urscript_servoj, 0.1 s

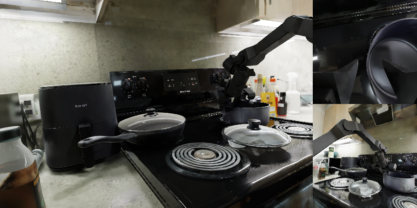R joints -24 132 112 -37 -1 -3, 526 -233 76, 50 -20 -84, -36 -93 1, 49. Camera 81 463 219, 82 -56 -13, -57 -82 -7
servoj([-0.4240, 2.2995, 1.9512, -0.6531, -0.0255, -0.0518])
rq_move(110)

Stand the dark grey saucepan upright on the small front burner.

servoj([-0.4239, 2.3065, 1.9372, -0.6316, -0.0303, -0.0604])
rq_move(173)
